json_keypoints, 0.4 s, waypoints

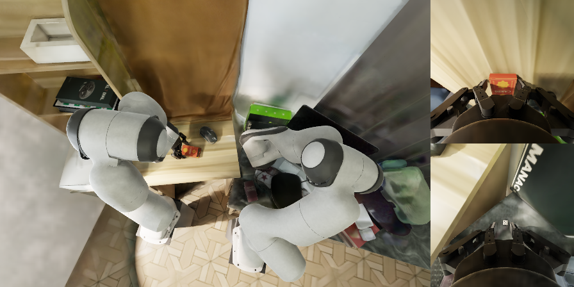R 438 -163 -21, 22 26 -94, 75 -66 -1, 35. L 334 215 16, 3 -44 -90, 100 8 -1, 72. Camera -3 -39 1055, 37 9 -92, 25 -97 1
{"right": {"points": [412.2, -194.5, 91.8, 417.8, -145.1, -20.8, 458.9, -181.1, -21.3]}, "left": {"points": [331.1, 267.9, 123.9, 380.1, 218.6, 15.9, 288.6, 211.0, 16.8]}}

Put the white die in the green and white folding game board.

{"right": {"points": [421.8, -190.8, 70.5, 429.0, -141.8, -42.1, 469.5, -178.5, -42.3]}, "left": {"points": [331.8, 268.1, 155.4, 381.4, 218.8, 47.5, 289.8, 211.1, 48.1]}}
